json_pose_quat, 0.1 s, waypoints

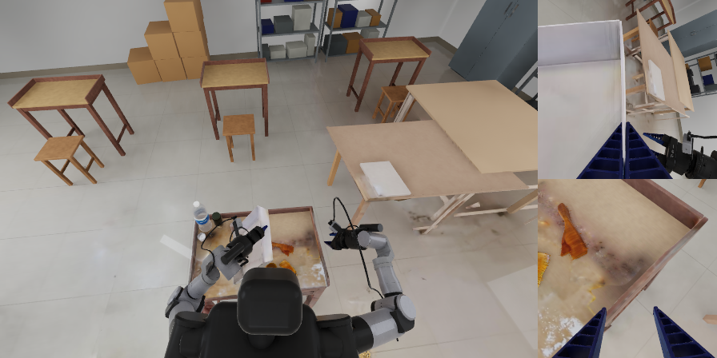R 467 -321 144, 41 52 -75, 79 -61 0, 51. L 449 3 306, 77 -50 -41, 6 -57 82, 4. Camera -55 -30 1303, 62 2 -78, 1 -100 -1
{"right": {"position": [0.467, -0.321, 0.144], "rotation": [0.156, -0.840, -0.410, -0.319], "gripper": 0.051}, "left": {"position": [0.449, 0.003, 0.306], "rotation": [0.406, 0.809, 0.221, 0.363], "gripper": 0.004}}

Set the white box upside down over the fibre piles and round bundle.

{"right": {"position": [0.468, -0.321, 0.144], "rotation": [0.157, -0.838, -0.412, -0.321], "gripper": 0.052}, "left": {"position": [0.450, -0.006, 0.321], "rotation": [0.447, 0.786, 0.237, 0.355], "gripper": 0.000}}
